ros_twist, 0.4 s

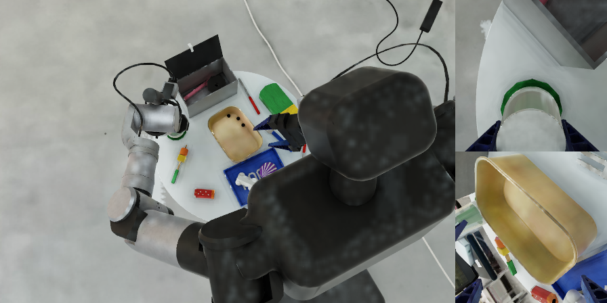R 284 -40 107, 46 59 -66, -60 -35 -72, 79. L 459 174 66, 26 -23 -94, -64 -77 1, 50. Camera -32 246 1377, 25 -13 -96, -47 -89 0

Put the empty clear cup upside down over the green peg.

right_twist: {linear: {x: 0.000, y: 0.000, z: 0.000}, angular: {x: 0.00, y: 0.00, z: 0.01}}
right_gripper: {position: 0.076}
left_twist: {linear: {x: 0.001, y: -0.003, z: 0.002}, angular: {x: 0.00, y: 0.00, z: 0.00}}
left_gripper: {position: 0.014}
